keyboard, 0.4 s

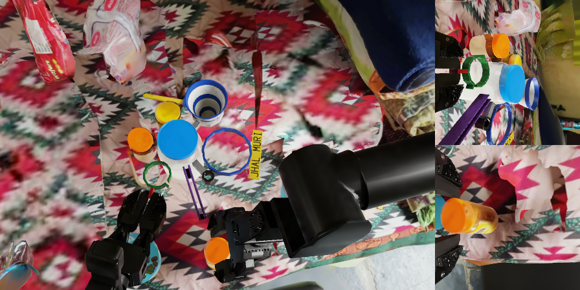R -3 791 76, -39 92 -8, 15 -3 -99, 51. L -130 739 167, 23 38 89, 97 1 -26, 6. Camera 865, 0 94 35, 100 0 0

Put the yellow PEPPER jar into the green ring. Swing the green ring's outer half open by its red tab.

R> r17 w1 x41 L> a7 e6 x6
